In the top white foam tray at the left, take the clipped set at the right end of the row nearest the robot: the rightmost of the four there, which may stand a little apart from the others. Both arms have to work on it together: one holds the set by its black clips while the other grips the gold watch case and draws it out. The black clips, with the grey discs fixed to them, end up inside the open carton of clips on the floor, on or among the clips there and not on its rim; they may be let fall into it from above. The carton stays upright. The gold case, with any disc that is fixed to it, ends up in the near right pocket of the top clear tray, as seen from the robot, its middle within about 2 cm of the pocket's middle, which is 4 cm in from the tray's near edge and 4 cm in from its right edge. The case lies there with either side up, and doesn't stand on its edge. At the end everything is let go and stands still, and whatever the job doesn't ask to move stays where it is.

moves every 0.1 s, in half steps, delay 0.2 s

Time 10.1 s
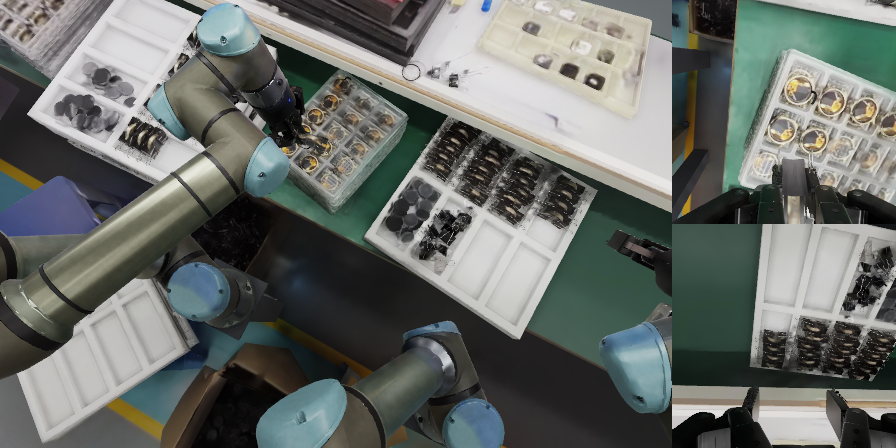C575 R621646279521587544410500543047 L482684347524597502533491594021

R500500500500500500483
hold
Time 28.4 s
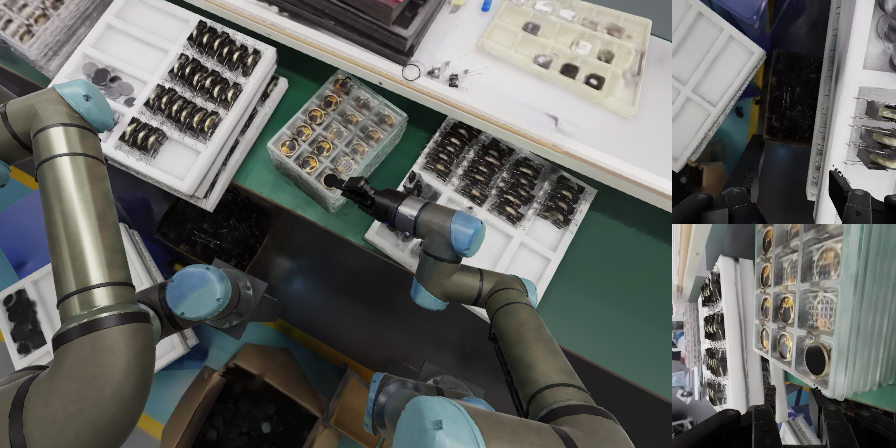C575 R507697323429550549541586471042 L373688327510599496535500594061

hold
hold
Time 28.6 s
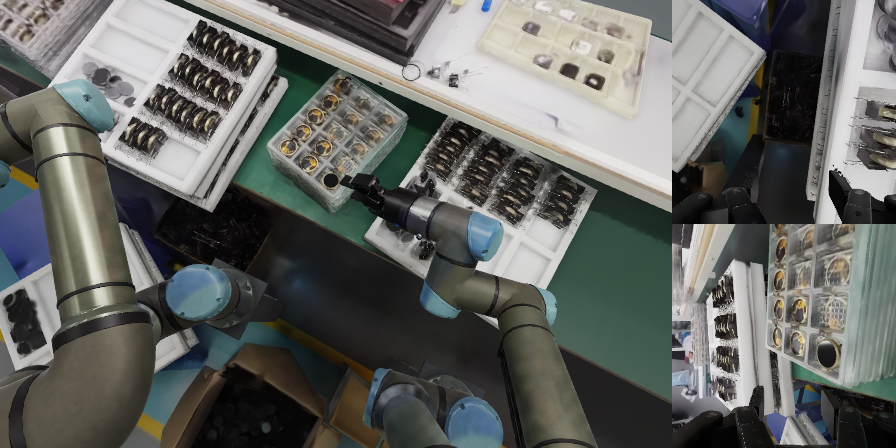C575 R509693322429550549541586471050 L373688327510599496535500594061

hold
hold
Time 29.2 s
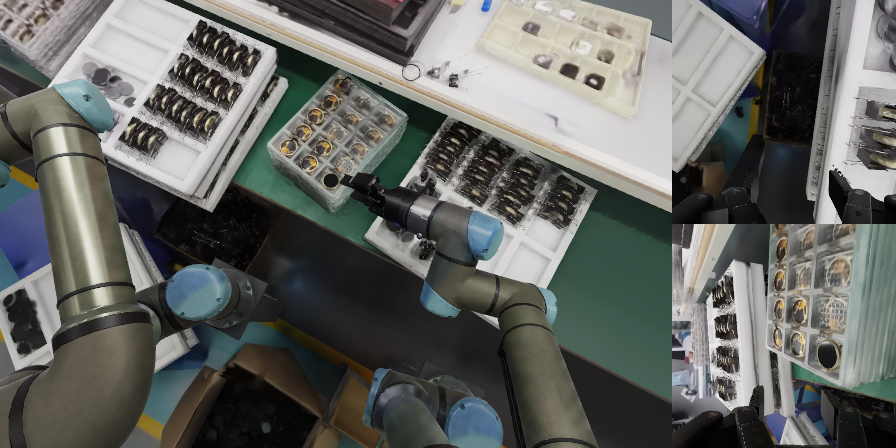C575 R509693322429550549541586471050 L373688327510599496535500594061

hold
hold
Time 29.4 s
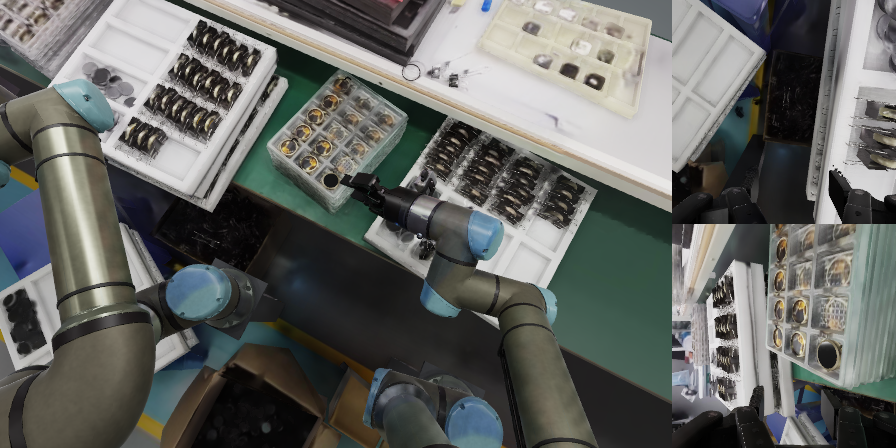C575 R509693322429550549541586471050 L373688327510599496535500594061

hold
hold
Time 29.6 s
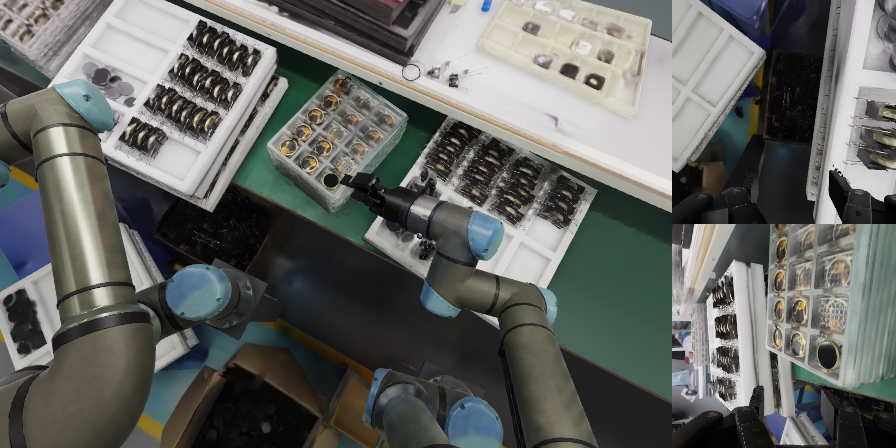C575 R509693322429550549541586471050 L373688327510599496535500594061

hold
hold
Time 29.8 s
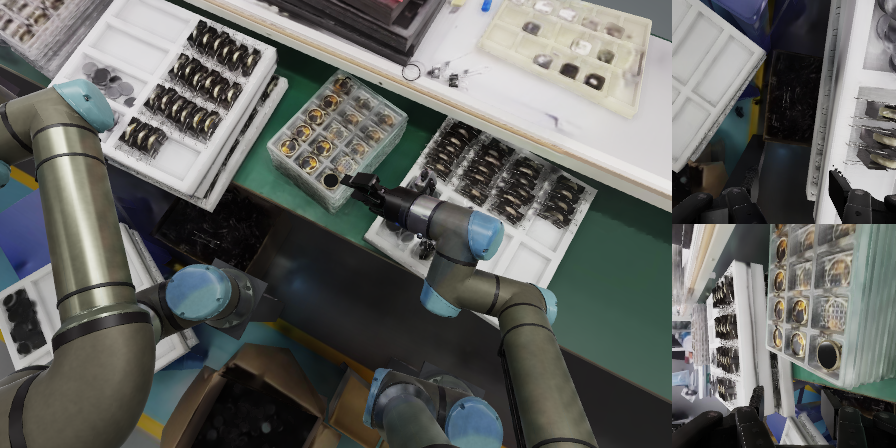C575 R509693322429550549541586471050 L373688327510599496535500594061

done
